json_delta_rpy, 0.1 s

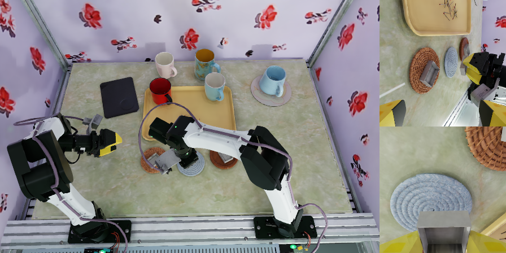R 239 22 65, 16 -6 -98, 82 56 10, 36. L 268 261 116, 19 -86 -47, -5 -49 87, 67. Camera -158 16 955, 51 -1 -86, -2 -100 0

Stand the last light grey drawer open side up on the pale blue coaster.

{"right": {"position": {"x": 0.4, "y": 0.1, "z": 0.3}, "rotation": {"roll": 0.0, "pitch": -0.2, "yaw": -0.2}, "grip": 0.35}, "left": {"grip": 0.73}}
